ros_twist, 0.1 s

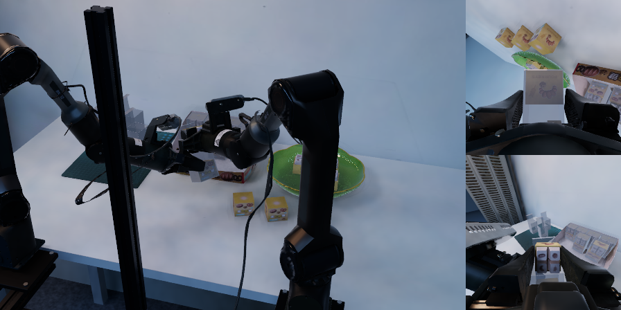R 309 17 193, 63 73 -28, 74 -67 -8, 42. L 269 7 131, 52 -73 -44, 55 68 -48, 47. Camera -732 -358 803, 82 23 -52, 26 -96 0

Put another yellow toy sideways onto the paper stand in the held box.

right_twist: {linear: {x: 0.000, y: 0.000, z: 0.000}, angular: {x: 0.00, y: 0.00, z: 0.00}}
right_gripper: {position: 0.034}
left_twist: {linear: {x: 0.001, y: 0.002, z: -0.003}, angular: {x: 0.03, y: 0.01, z: 0.00}}
left_gripper: {position: 0.037}
